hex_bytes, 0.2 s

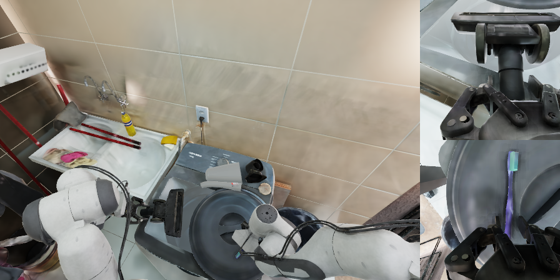R 168 1007 332, -2 100 9, -70 -8 71, 36. L -372 1060 490, 77 62 12, 1 18 -98, 64. Camera 1034, -2 71 70, 100 3 0

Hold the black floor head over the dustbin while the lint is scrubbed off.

80380C7148008008009548118017558027F57FF45B
